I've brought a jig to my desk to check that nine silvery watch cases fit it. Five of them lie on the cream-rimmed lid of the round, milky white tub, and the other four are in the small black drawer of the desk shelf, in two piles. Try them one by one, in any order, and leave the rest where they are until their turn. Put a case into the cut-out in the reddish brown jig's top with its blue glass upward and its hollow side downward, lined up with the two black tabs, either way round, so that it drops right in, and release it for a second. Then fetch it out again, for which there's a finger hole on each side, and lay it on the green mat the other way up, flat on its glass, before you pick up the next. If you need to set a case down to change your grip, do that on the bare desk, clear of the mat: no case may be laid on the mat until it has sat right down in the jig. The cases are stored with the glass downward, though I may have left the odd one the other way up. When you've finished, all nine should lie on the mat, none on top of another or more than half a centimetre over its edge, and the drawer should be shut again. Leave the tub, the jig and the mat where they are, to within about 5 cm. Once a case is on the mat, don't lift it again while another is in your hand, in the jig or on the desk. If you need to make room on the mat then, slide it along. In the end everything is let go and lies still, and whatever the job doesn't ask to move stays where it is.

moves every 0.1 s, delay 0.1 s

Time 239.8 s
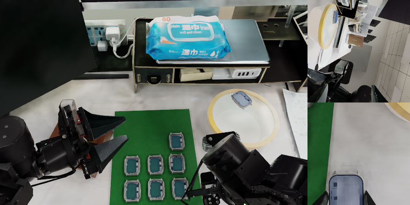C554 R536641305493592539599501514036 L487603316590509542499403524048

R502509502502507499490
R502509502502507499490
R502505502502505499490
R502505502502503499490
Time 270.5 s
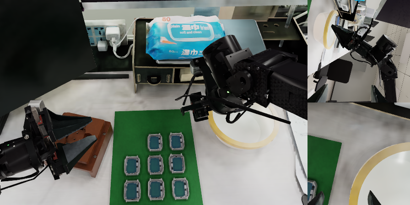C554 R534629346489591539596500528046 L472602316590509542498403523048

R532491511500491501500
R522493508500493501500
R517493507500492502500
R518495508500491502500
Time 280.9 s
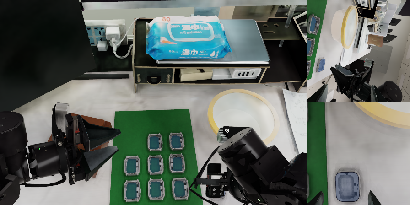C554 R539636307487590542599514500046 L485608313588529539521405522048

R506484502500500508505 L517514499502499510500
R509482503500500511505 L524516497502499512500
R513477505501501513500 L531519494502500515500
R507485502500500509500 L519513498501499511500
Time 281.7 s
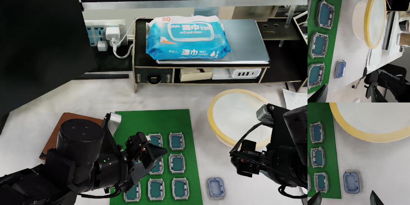C554 R547623310466585541591540493051 L506620309577552537549415519048

R503488502501500510500 L517513498502499511500
R504487503501500513500 L524515498502500514500
R506485504501501514500 L528517495502501515500
R504485504501501517500 L525519495502500518500
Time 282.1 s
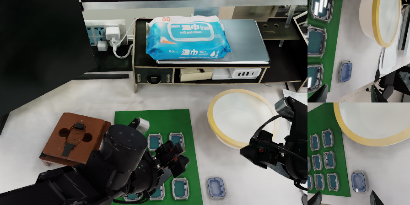C554 R549618311456579542584553489051 L516625307569563537561423517048

R505484504502502520500 L525519496503500522500
R504484504502502522500 L521518495503501524500
R502485503502503522500 L515517496503500524500
R501486503502503522500 L509514498503500525500
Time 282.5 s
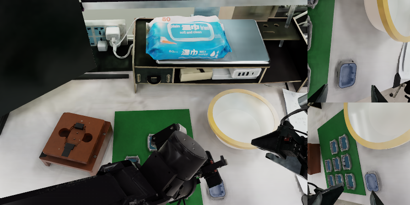C554 R552614313440567544568571484051 L528631305552577536579440513048

R501486503502503523500 L507512498503501525500
R501486503502503523500 L504511498503501525500
R501486503503503523500 L501511498503501525500
R501485503503503522500 L500510498503501526500
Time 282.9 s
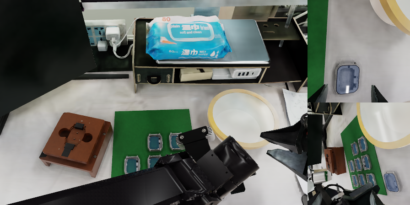C554 R554610314428549549545587479051 L534635305530588537593464510048

R501485503503502521500 L500508498503501525500
R500488502503501514500 L496506498502501518500
R500489501502501512500 L494505499502500514500
R501491501502501512500 L496504502502500513500
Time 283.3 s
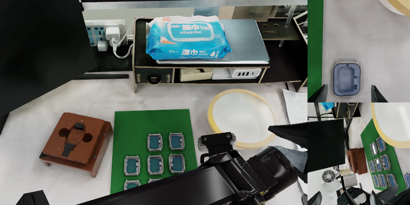C554 R555607315421532553523595477051 L537639303509592537599487507048

R501490501502501513500 L497504502503500513500
R501491501503500510500 L495504499502500511500
R501490501503501512500 L493500500502500507500
R502490501502502515500 L493498502502499504500
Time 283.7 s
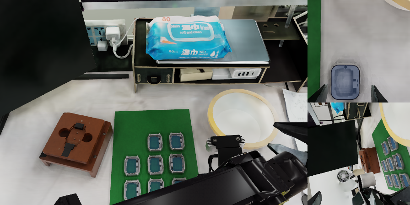C554 R555605316419521555508597476051 L538641303499593538600498506048

R502489501502501514500 L494497503502499503500
R501489500503500507500 L495497503502499503500
R500492499503499502500 L495498502502499503500
R500497498 L496499501
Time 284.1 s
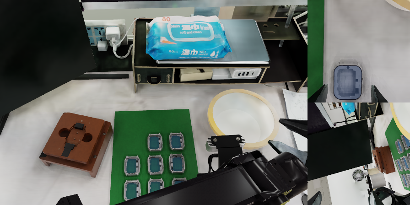C554 R556603317419510557494597476051 L538640303497592539600500506048

R499498498 L498499501
R499498499
R499498499
hold
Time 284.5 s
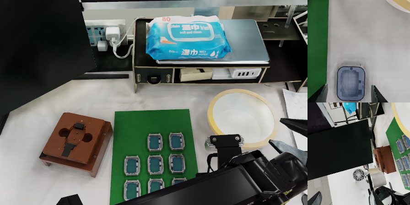C554 R556602317419509557494597477051 L537640304496592540600502507048

hold
hold
hold
L500504500
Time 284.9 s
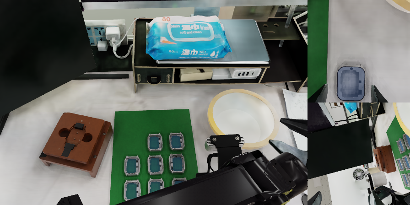C554 R556602316418509557495597477051 L537640304496592540600502507048

L501508499499501500500
L501509499
L501508500
L501508500
L501507500
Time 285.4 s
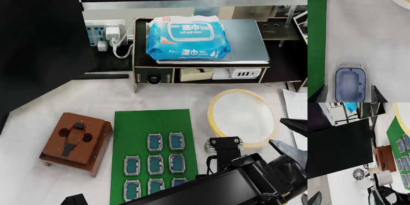C554 R556602316418509557495597477051 L537643304496592540600502507048

L500508499
L500508499
L501505500
L502502500
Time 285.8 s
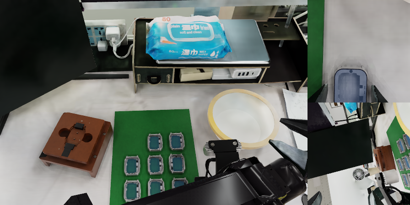C554 R556602316418509557495597477051 L537645304495592540600502507048

hold
hold
hold
L501500500500501499481
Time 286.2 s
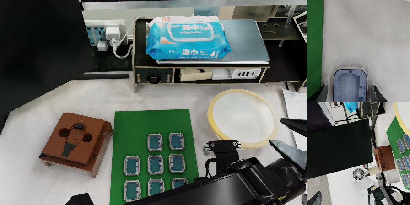C554 R556602316418509557495597478051 L537645304495592539600502507048

L501500500500500499481
L500500500499500499489
L500499500499500499492
L500499500500500499492
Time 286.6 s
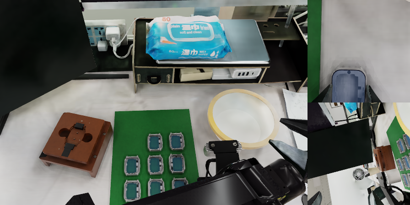C554 R556602316418509557495597478051 L537646304496592539600502506037

L500499499500500500492
R488500500 L495492502500501500490
R476500500500498500500 L490483505
R475499501 L480479509500503500490
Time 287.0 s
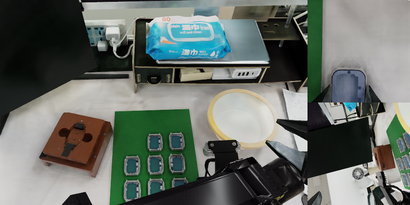C554 R553602316417509556495597478051 L536645304497592539600501506037

R480499502500500501500 L470481512501503500490
R482500502499500501500 L468484512501504500490
R485500502499499500500 L470486513501504500490
R487500503 L470487513501504500490
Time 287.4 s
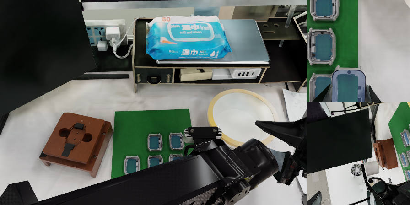C554 R544603315415509553496597478051 L525638307497592539600502503037

R488499503500500500500 L468488514501504500490
R492499503 L478492510
R493498503500500501500 L479492510
R492498503 L474493510500503500490
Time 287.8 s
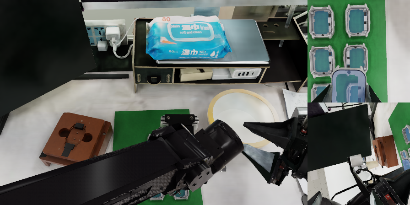C554 R540603315415509551497597477051 L513634311499592539600502499037

R491498503500499500500 L467490514501504500490
R495498503 L477492511501503500490
R496498503 L478493510501503500490
R495499502500500500500 L473494510500504500490
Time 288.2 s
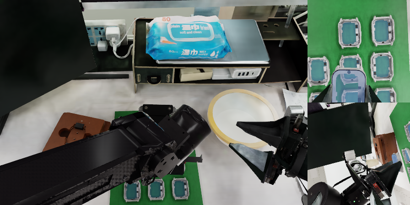C554 R537603315413509549497597477051 L502631315500592539600502496037

R493499502 L466492514501503500490
R495499503500500500500 L478494511501503500490
R496498503500500500500 L479495509501504500490
R496498503500499500500 L473496511501504500490
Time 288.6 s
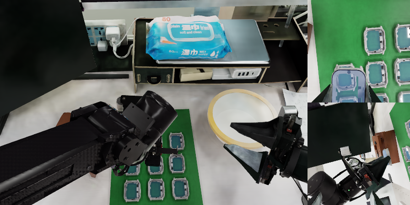C554 R534603315413510548498597477051 L491628318501592538600502493037

R495498502 L465494515501503500490
R496499502 L478495511501503500490
R496499502500499500500 L479496509501504500490
R496499502 L474496510501505500490
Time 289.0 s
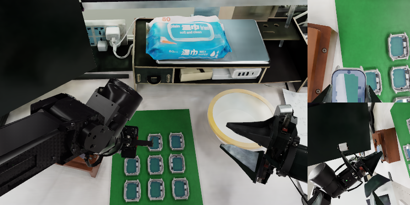C554 R532603314412510546498597476051 L480627322502592538600502491037

R496498502501499500500 L469496513501503500490
R494498502501498500500 L473497512501504500490
R493497502 L476498510500506500490
R495497502 L485499507501505500490
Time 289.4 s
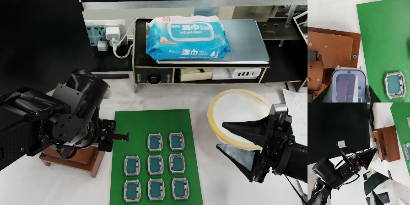C554 R530603314411510544499597476051 L468625326503592538599502487037

R495498502501499500500 L488500506501505500490
R494498503500498500500 L488500506501505500490
R495498502 L491500505501503500490
R495499501501498500500 L493500505501503500490
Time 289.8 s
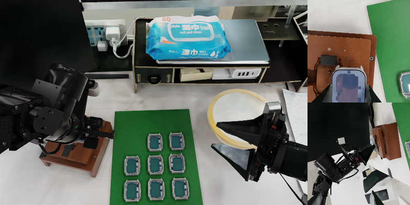C554 R528603314409510541500597476051 L462625327505592538598502482037

R495500501 L493501504501504499490
R495498501501498501500 L491502505501503499490
R497497502 L496501504
R498497501 L498501503
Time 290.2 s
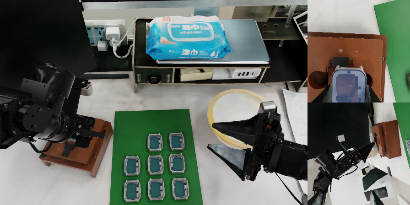C554 R526603314408509539500597477051 L458626328506592538598502479037

R499497501 L497503503500502500490
R500498501 L495504503
R500498502 L495504504
R500497502 L496505503
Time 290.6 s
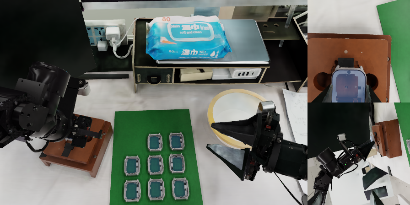C554 R526603314408509539500597477051 L457626329507592538598502478037

R500498501 L499504502
L501503502
L502502502
L502502501
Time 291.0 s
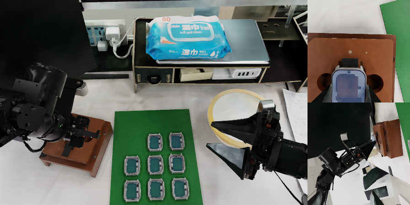C554 R526603314408509539500597477051 L456627329507592538597502478037

L501501501
L501501502
L501501501
hold
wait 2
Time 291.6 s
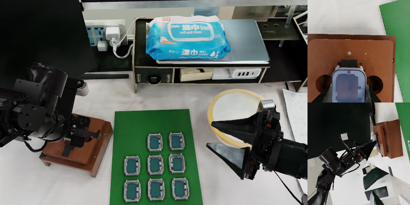C554 R526603315408509539500597477051 L456628329507592538597502478037

hold
L500502500
L499503500
L499506500
L499507500
L499507500
